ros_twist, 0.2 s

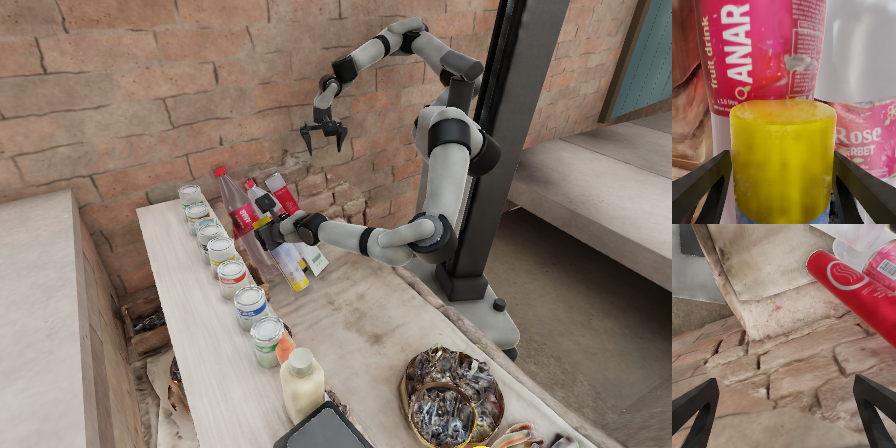R 323 -148 341, -4 8 -100, 98 17 -3, 87. L 512 31 171, 51 -72 -46, -77 -63 12, 61. Camera 393 884 770, -8 -82 -56, -99 10 0

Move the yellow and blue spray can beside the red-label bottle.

right_twist: {linear: {x: 0.000, y: 0.000, z: 0.000}, angular: {x: 0.00, y: 0.00, z: 0.00}}
right_gripper: {position: 0.089}
left_twist: {linear: {x: -0.001, y: -0.003, z: 0.000}, angular: {x: 0.00, y: -0.01, z: 0.02}}
left_gripper: {position: 0.067}
